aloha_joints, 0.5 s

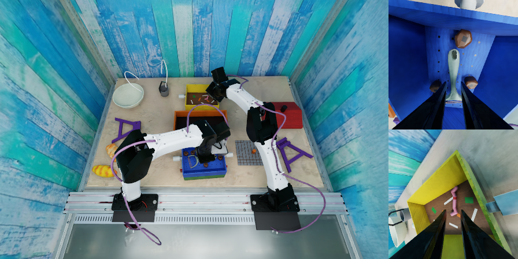R joints 23 145 127 -36 -2 58, 578 -49 59, 52 27 -81, -41 -76 -51, 23. L joints -60 109 84 -63 0 18, 186 -4 79, 2 -2 -100, -98 -22 -1, 25. Camera -108 22 852, 49 3 -87, 1 -100 -2
[-1.038, 1.898, 1.462, -1.103, -0.009, 0.320, 0.28, 0.404, 2.533, 2.222, -0.627, -0.043, 1.005, 0.26]

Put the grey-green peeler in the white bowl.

[-1.034, 1.910, 1.437, -1.088, -0.005, 0.333, 0.27, 0.405, 2.475, 2.232, -0.662, -0.040, 1.005, 0.27]
